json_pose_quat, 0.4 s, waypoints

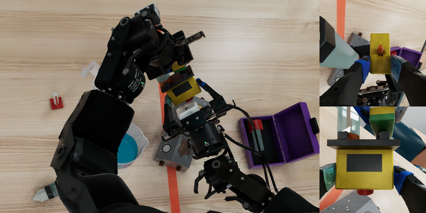R 352 -18 110, 96 26 -13, 29 -83 48, 66. L 384 2 164, 20 -55 -81, 18 -79 58, 26. Camera 1 202 865, 37 -20 -91, -8 -98 18
{"right": {"position": [0.352, -0.018, 0.110], "rotation": [0.080, 0.697, 0.284, 0.653], "gripper": 0.066}, "left": {"position": [0.384, 0.002, 0.164], "rotation": [0.300, 0.945, 0.117, 0.067], "gripper": 0.026}}

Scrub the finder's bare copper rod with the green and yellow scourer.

{"right": {"rotation": [0.079, 0.698, 0.280, 0.654], "gripper": 0.026}, "left": {"position": [0.417, 0.034, 0.196], "rotation": [0.299, 0.944, 0.119, 0.071], "gripper": 0.000}}
